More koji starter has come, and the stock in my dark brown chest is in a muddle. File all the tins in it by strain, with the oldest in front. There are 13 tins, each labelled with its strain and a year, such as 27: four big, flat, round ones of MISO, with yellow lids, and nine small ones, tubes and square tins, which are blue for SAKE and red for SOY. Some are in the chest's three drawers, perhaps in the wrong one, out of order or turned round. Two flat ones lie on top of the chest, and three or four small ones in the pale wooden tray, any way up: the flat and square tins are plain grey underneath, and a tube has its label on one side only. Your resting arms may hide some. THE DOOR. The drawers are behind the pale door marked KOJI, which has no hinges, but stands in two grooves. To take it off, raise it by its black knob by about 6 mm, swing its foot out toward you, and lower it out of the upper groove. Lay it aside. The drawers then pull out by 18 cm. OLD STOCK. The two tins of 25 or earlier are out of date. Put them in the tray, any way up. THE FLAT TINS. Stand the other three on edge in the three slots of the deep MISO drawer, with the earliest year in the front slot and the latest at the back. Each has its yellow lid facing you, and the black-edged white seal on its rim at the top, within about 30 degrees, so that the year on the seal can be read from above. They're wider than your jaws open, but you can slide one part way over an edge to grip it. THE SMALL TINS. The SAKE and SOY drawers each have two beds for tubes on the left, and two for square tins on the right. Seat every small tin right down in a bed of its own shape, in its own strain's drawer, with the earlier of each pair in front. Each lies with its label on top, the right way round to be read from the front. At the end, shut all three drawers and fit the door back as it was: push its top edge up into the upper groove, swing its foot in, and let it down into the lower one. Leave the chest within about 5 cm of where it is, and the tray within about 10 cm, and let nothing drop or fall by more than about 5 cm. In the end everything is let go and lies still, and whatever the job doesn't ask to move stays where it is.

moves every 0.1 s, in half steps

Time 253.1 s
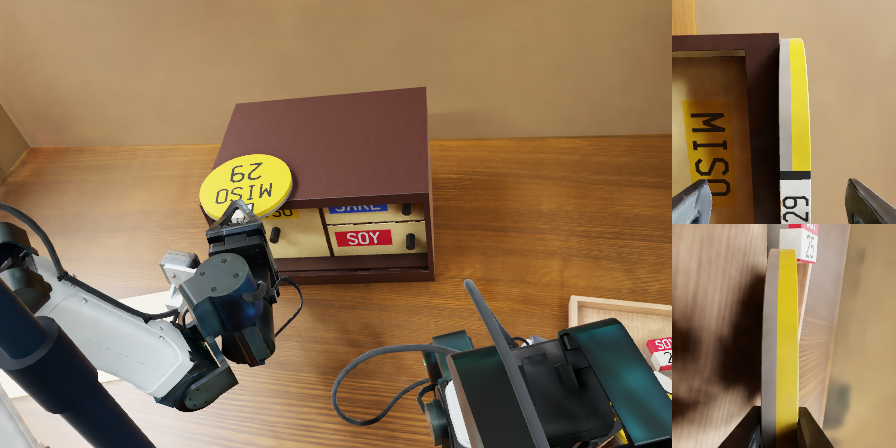C544 R552660323591537520536407507012 L448628387486501599501400501058

L512488520
L513488514
L514488509
L512488508
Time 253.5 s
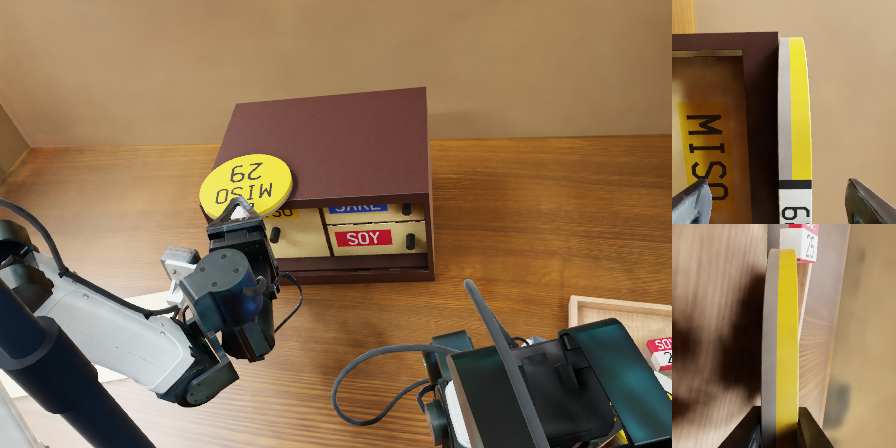C544 R552660323591537520536407507012 L448628388487501599501400501058

L512488508
L512488508
L509490506
L505494503
